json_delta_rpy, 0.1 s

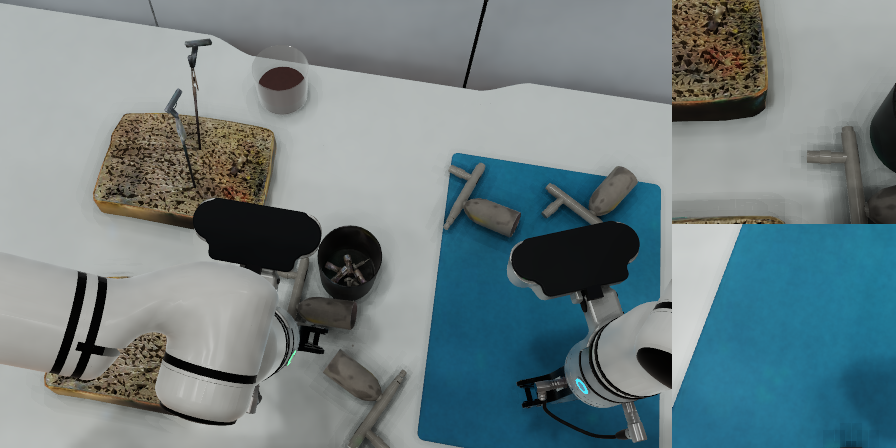R 327 -160 20, 10 4 -99, 35 -94 0, 2. L 344 106 16, 36 0 -93, -2 -100 0, 9. Camera 114 10 775, 42 8 -90, 19 -98 0

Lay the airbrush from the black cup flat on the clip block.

{"right": {"grip": 0.00}, "left": {"position": {"x": 2.0, "y": 0.2, "z": 0.7}, "rotation": {"roll": 0.0, "pitch": -0.2, "yaw": 0.1}, "grip": 0.00}}
